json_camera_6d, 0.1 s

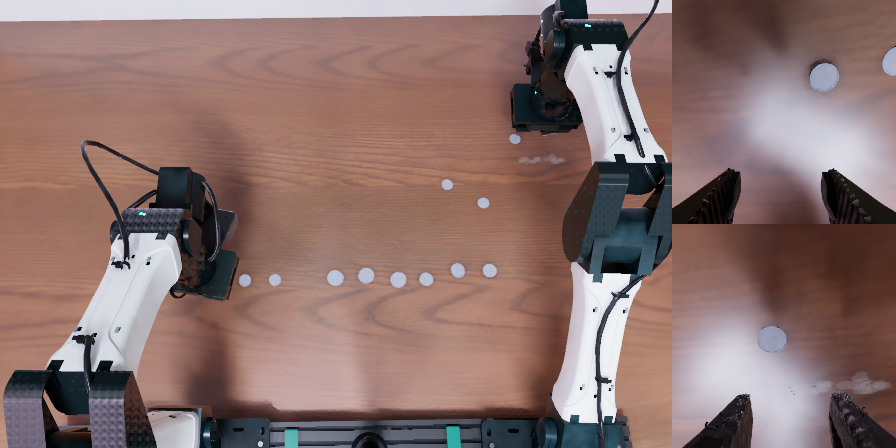R 326 -159 941, 4 28 96, 100 3 -5, 38. L -187 88 855, 5 31 95, 98 18 -12, 33. Camera 906, -4 -33 -94
{"right": {"position": [0.326, -0.159, 0.941], "rotation": [0.038, -0.961, 0.274, 0.998, 0.025, -0.051], "gripper": 0.038}, "left": {"position": [-0.187, 0.088, 0.855], "rotation": [0.205, -0.932, 0.298, 0.977, 0.178, -0.116], "gripper": 0.033}}

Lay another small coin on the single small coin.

{"right": {"position": [0.309, -0.170, 0.964], "rotation": [-0.005, -0.961, 0.275, 0.999, -0.015, -0.036], "gripper": 0.038}, "left": {"position": [-0.241, 0.105, 0.844], "rotation": [-0.141, -0.941, 0.308, 0.989, -0.146, 0.008], "gripper": 0.039}}
